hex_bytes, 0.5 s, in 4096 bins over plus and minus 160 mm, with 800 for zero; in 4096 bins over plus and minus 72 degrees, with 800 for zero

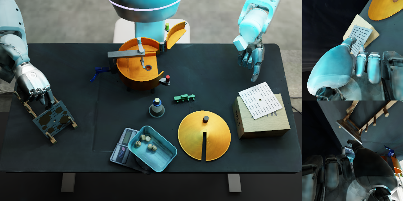R -381 1033 467, -2 89 -45, -60 35 72, 21, tips -46 -81 198, -42 -111 198, -24 -78 97, -3 -79 92, 16 -86 82. L 398 1092 606, -18 37 -91, 14 93 35, 24, tips -44 81 194, -43 114 193, -24 80 99, -4 81 93, 15 86 83. Camera 1223, 0 91 43, 100 0 0

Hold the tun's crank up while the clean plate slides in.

800800800800800800BE980080080080080080080080080080080080080080080087C9D78A98847145DDB688008008007FC80C804800800800800800800800800800
